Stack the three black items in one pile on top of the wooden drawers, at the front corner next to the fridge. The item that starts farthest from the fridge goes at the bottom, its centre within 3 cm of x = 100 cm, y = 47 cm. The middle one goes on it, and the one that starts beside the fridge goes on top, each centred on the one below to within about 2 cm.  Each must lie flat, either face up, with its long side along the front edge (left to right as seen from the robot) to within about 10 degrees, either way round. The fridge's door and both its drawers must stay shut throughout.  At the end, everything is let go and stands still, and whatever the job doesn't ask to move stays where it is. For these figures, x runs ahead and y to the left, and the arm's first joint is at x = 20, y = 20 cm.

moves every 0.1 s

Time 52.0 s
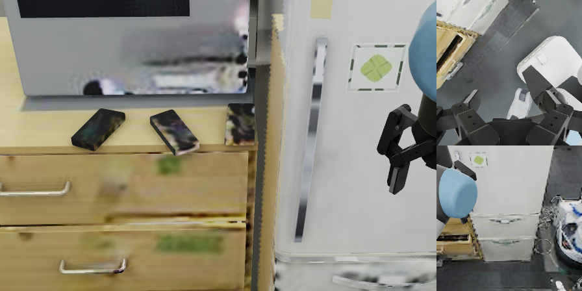C536 R558614375499600499567500426085

R494503507501499500500
R488505515
R474512532503496498500
R465517543504494497500
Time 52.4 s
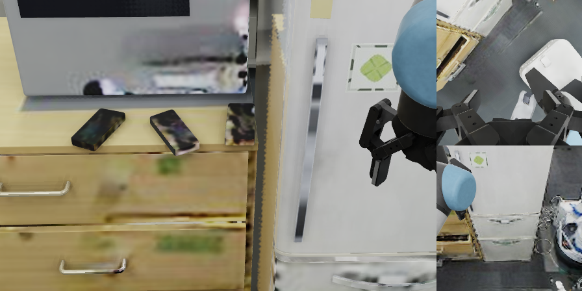C536 R552617382501600502569501428085

R455522554507491496500
R452523557508490496500
R450524560509488495500
R450525559509487495500
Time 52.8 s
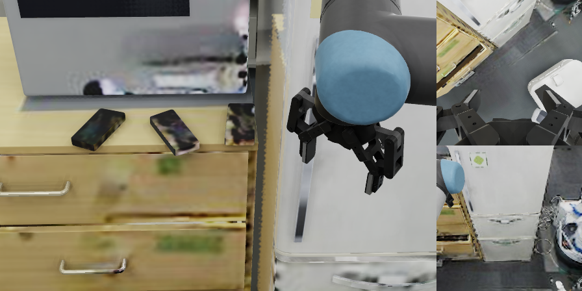C536 R535624404506599514578504438085

R450525559510486495500
R450525559511486494500
R450525560511486494500
R451526560511486493500
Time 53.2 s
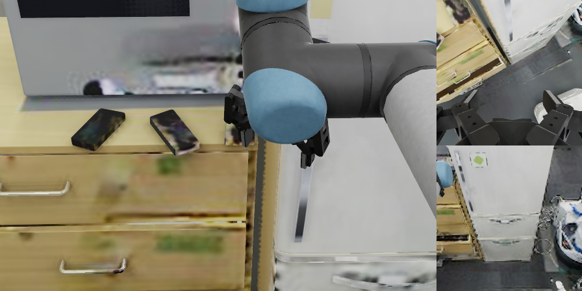C536 R518632427509595530588506454085

R450525560511485494500
R450524559511485494500
R450524560511486494500
R450524560510487494500
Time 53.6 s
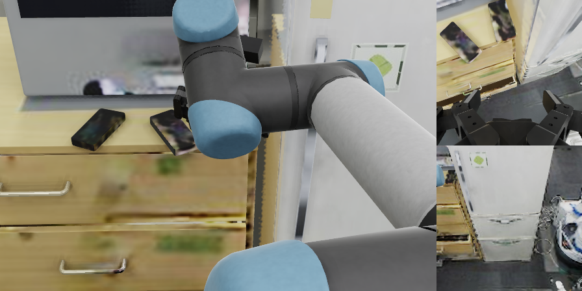C536 R500640449510589545596504471085

R451524559509489495500
R452523557508489495500
R459520549506492496500
R464518542504493497500
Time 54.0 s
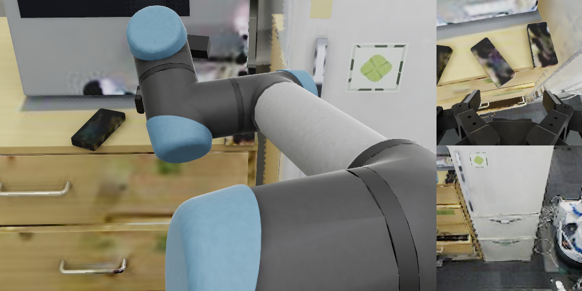C536 R484647470508583555599501484085

R475513529502496499500
R482511520502497499500
R491506508
R495505503
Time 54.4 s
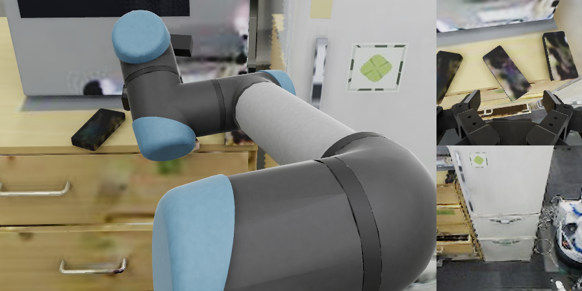C536 R478650477507582557599500487085

R499503500
R499503500
R499502500
R499502500
R499502499
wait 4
R500505507500497500490
R500508514500494500490
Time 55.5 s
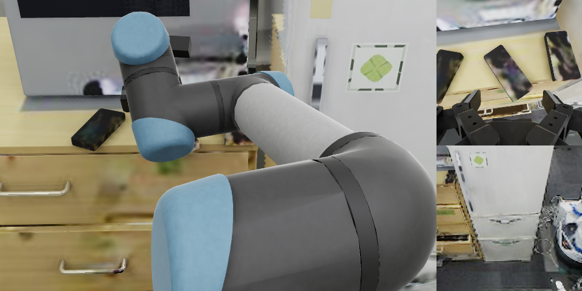C536 R478651478506582557599500489080

R500512521500485500491
R501512524500478500500
R501514525500471500500
R501514525500469500500
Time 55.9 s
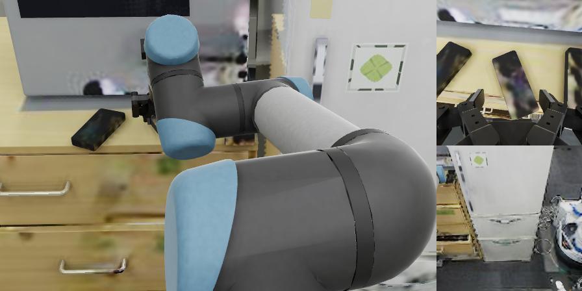C536 R477656486490582556598500518075

R500516523500471500500
R500517522500475500500
R500520517500484500500
R501521514501491500500
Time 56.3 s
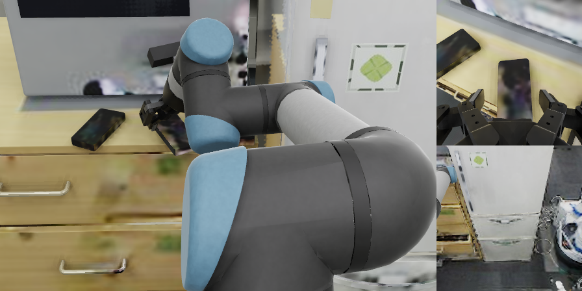C536 R476663492474582551589500545075

R501518509
R501514507
R502507504
R502503502
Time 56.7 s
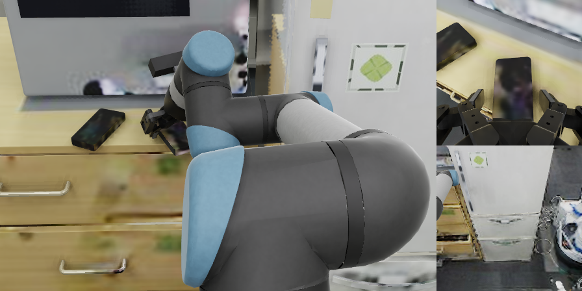C536 R476668494473582551589500547075

R502500501
R502500501
R502499501
R502499501
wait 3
R501500500500501500460
R501500500500501500460
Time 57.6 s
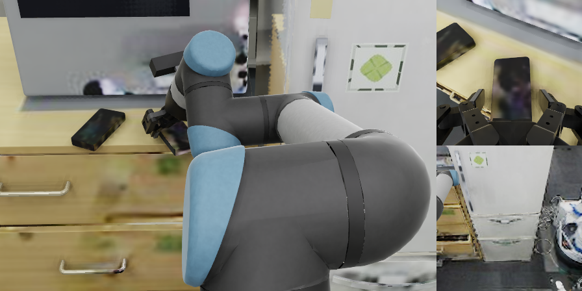C536 R477668495474582551589500546066

R500500500500500500460
R499500500500500500460
R498492500500500500460
R498484500500500500460
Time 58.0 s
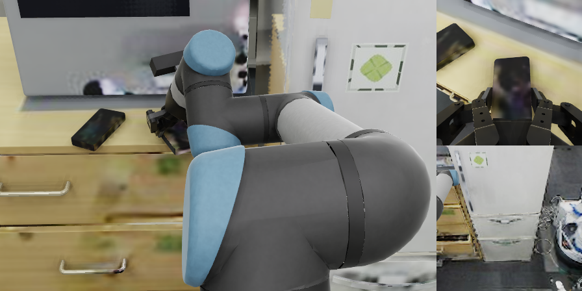C536 R477667495474582551589500546051

R484472501500506500460
R471466502500512500490
R461472502500523500490
R461485502500529500490
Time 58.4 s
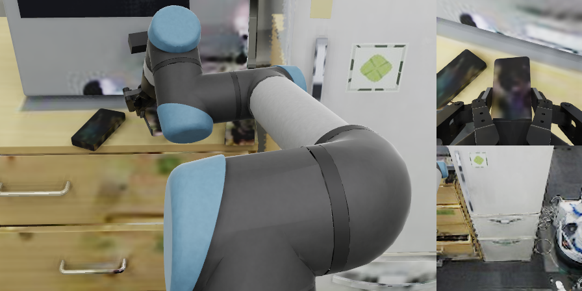C536 R468657496484582555596500528051

R463495501500533500490
R465498501500533500490
R465500501500533500490
R464501501500533500490
